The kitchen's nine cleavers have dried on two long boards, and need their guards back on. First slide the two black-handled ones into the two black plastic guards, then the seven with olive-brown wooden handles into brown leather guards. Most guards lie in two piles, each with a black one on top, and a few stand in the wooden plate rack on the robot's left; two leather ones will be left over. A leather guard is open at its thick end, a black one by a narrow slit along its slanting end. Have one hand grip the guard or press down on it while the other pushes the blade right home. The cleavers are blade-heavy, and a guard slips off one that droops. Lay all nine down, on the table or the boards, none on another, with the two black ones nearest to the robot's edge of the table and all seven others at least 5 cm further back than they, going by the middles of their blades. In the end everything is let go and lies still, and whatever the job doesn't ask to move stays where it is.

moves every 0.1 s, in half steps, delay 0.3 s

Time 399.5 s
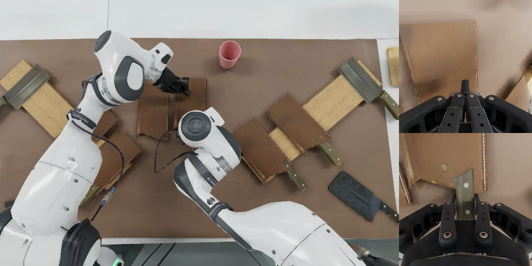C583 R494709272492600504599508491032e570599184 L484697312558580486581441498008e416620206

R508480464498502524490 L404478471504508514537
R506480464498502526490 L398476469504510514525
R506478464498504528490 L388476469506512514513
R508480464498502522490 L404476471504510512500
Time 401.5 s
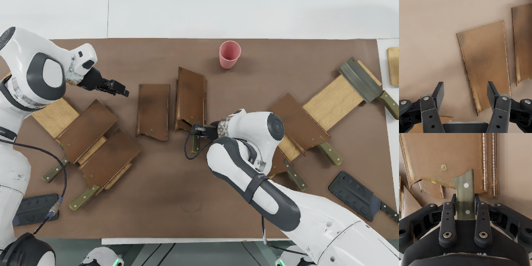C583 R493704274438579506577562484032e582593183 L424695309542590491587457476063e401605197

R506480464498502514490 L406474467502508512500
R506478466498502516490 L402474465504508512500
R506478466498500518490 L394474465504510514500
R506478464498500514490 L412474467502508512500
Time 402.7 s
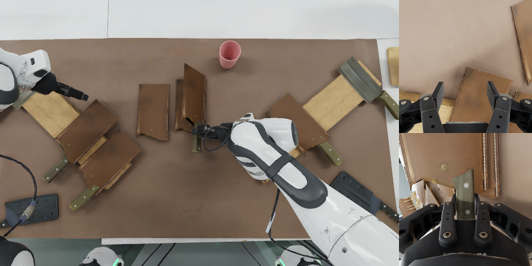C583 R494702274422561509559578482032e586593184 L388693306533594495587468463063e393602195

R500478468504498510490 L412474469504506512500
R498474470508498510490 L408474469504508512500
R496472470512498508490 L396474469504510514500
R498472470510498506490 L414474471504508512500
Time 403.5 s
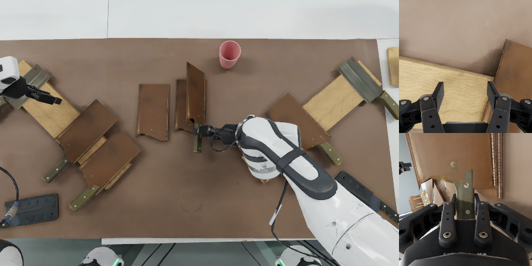C583 R494701275417554513553584487032e587593185 L365693303527596498586475456063e388602194

R506464470518498506490 L408472479504508512500
R504462470520500508490 L404472481504508512500
R504460468522498508490 L394472481504508514500
R504464466516498506490 L410476485502506512500
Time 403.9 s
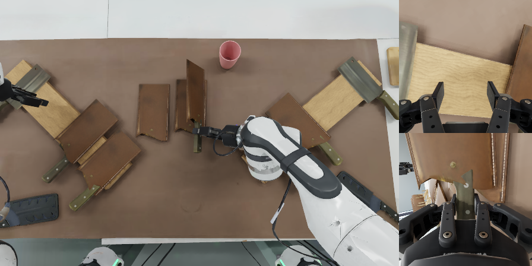C583 R494699275415550518550587496032e588592184 L352692302524597501585479452063e385602193

R504464466514498506490 L406478485502506514500
R502462468514498506490 L400480489504508514500
R502462468516498508490 L388482489504508516500
R502464468512498508490 L406482489502506514500
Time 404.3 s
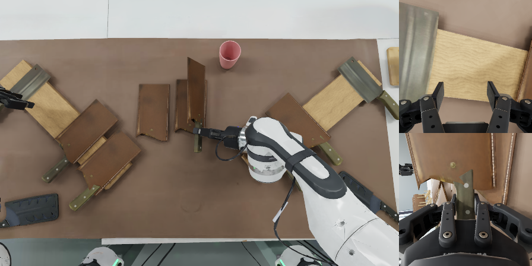C583 R495698276414547522548588502032e588592183 L342691300522597503584482449063e382602193

R502468466508498506490 L404482487502506514500
R502470466504498504490 L400482489502508514500
R500470466 L390480489502508514500
R500470466 L382480487502508514500
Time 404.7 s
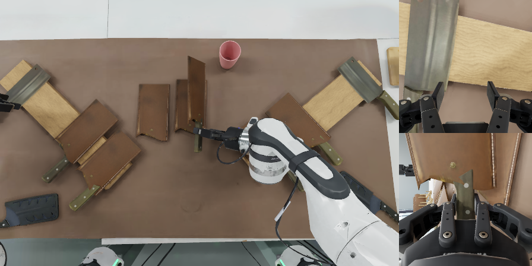C583 R495696276413544524547588508032e588591182 L329690299518598506583488445063e379603194

R500470466 L378480487504508514500
R500472466 L396480487502508514500
R500474470 L406484489502506512500
R502478480 L418488493502506512500
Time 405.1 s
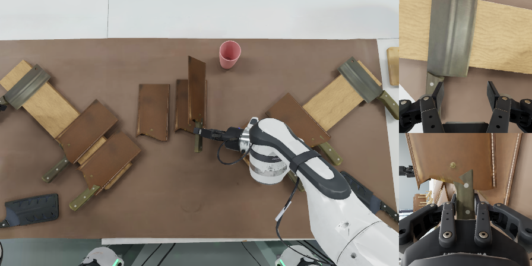C583 R495696275413544524546588508032e588591181 L317690298515598509581493442063e375606195

R502482488 L426490495502504510500
R502484492 L442500497500504508500
R500486494 L456506499500502506500
R500486494 L468508500
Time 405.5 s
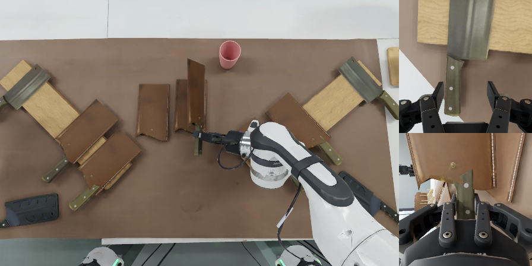C583 R495694273413543524546588509032e589590179 L306691297512599510579497439063e371608196

R500486494 L474506500
R498486494 L478498500
R498486494 L482496500
R500488494 L484494500
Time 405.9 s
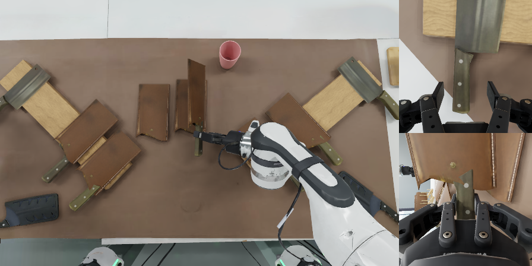C583 R495694273413543524546588508032e589590179 L302695297510599510579498438063e370611197

R500488494 L486496500
R500490494 L486496500
R500490494 L488492500
R500490496 L488486498
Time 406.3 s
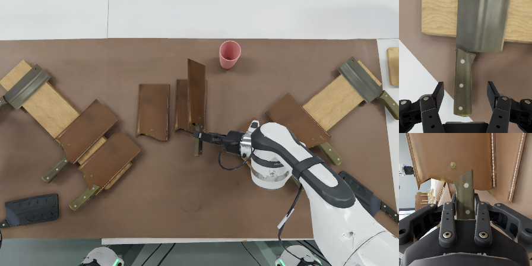C583 R495694272413543524546588509032e589589179 L302698298510599509579498438063e369612198

R500490496 L490482498
R500490496 L490480498
R500490496 L490480498
R498490496 L490480498
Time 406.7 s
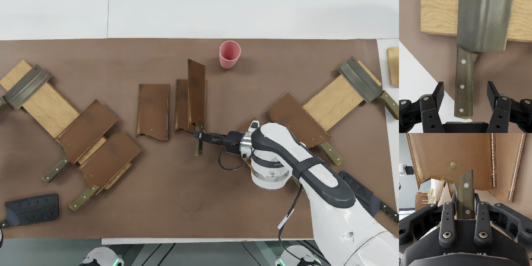C583 R495694272413543524546589508032e589589178 L301699298510599509579498438063e369612199

R500490496 L490480498
R500494496 L492482498
R500496496 L494484496
L498488496
L502492496
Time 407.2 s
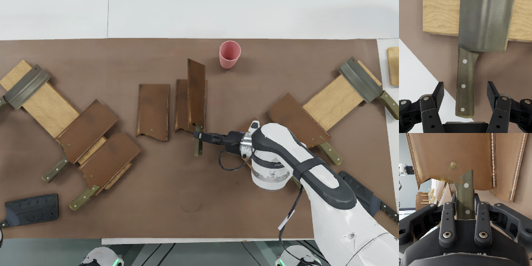C583 R495693272413542524545589509032e589589178 L300698298509599510579499438063e369612198

L504494496
L506496496
L506496496
L506496496
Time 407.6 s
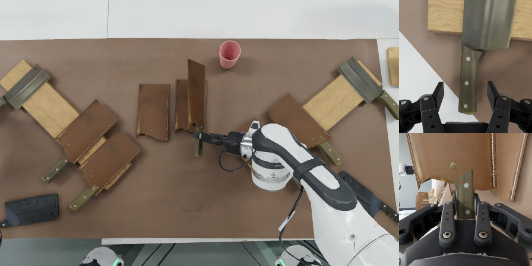C583 R495693272413542524545589509032e589589177 L300696298509599510579500439063e369612198

L506496496
L506496496
L506498496
L506498496
L504500496
L504500496
L504502496
L504500496
L504500498
L504500498
L504502498
L502502498
L502502498
L504502498
L504502498
R514490502 L504514498
R530482502500498500490 L506526500
R554466501500496500490 L506536500
R574456499500492498490 L504544502
R578454497498492496490 L502542506
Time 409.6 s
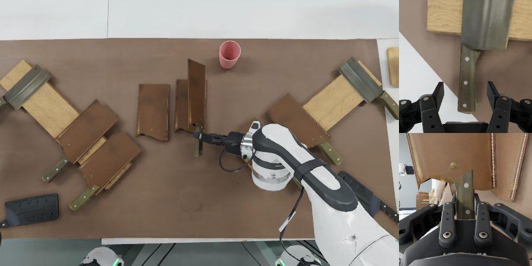C583 R496692272412542524545589509032e590588176 L300696298509599510579499439063e369612198

R584454495496492494490 L498540508
R584454493494492494490 L498536508
R586454491494492494490 L496534508
R566468491492494494490 L496528508
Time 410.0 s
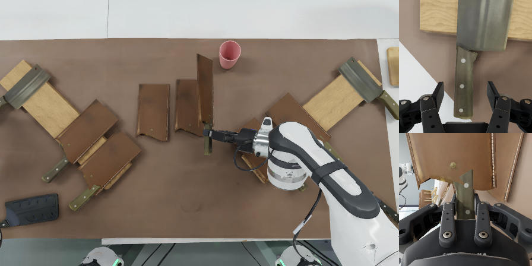C583 R508684274411541522544589513032e593586171 L301701297510599509579498438063e369613199

R570476493492494494490 L496526508
R576482493492494494490 L498528508
R588482495494492494490 L498530508
R574488497494494496490 L498528508
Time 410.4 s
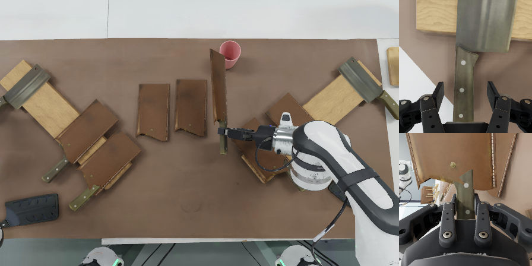C583 R517679273411541519544588514032e595584166 L301703298510599509579497438063e369613199

R580492499494494494490 L496528508
R582498499492494494490 L496528508
R592500499492492492490 L496528508
R576500501492494494490 L498526508
